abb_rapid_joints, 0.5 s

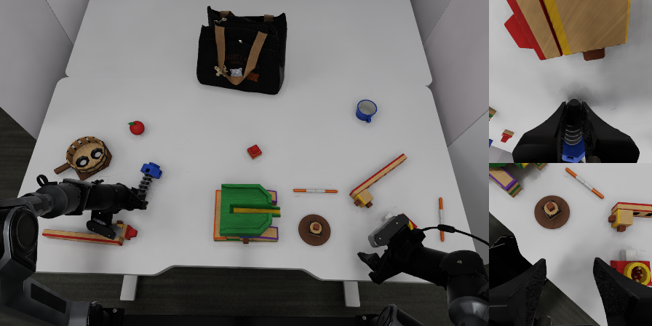R joints -36 57 -17 38 50 -99, 168 -289 104, 38 32 -87, 66 -75 1, 59. L joints 8 97 -33 -69 23 -89, 298 276 24, 34 -29 -89, 36 92 -16, 16. Camera -3 -9 848, 44 1 -90, 3 -100 0
T_ROB_R: MoveAbsJ [-36.2,56.6,-17.0,38.4,50.1,-98.6], vmax, fine, tool0;
T_ROB_R: g_MoveTo 59.2;
T_ROB_L: MoveAbsJ [7.7,97.3,-33.4,-69.4,23.4,-88.6], vmax, fine, tool0;
T_ROB_L: g_MoveTo 16.5;

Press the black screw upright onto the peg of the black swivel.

T_ROB_L: MoveAbsJ [6.5,80.8,-26.6,-52.3,21.5,-95.6], vmax, fine, tool0;
T_ROB_L: g_MoveTo 0.0;
